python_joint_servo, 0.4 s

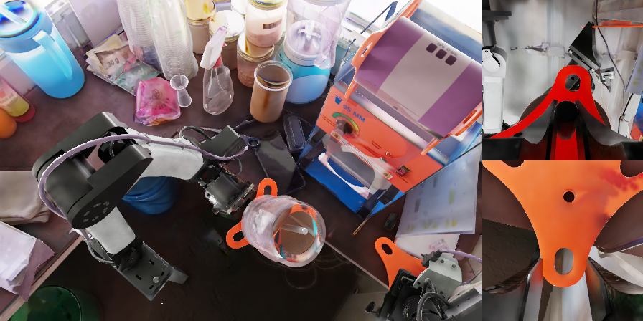R joints -18 80 37 -19 -16 -29, 278 -288 26, 52 12 -85, 25 -97 2, 42. L joints -9 98 36 -18 64 -103, 223 24 77, -7 -90 -43, 100 -6 -3, 17. Camera 77 -30 798, 30 23 -92, 61 -79 0
right.servo_j([-0.314, 1.401, 0.654, -0.331, -0.277, -0.503])
right.gripper.move(0.042)
left.servo_j([-0.157, 1.708, 0.627, -0.310, 1.125, -1.802])
left.gripper.move(0.017)

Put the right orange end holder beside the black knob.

right.servo_j([-0.312, 1.416, 0.658, -0.315, -0.324, -0.519])
right.gripper.move(0.000)
left.gripper.move(0.000)
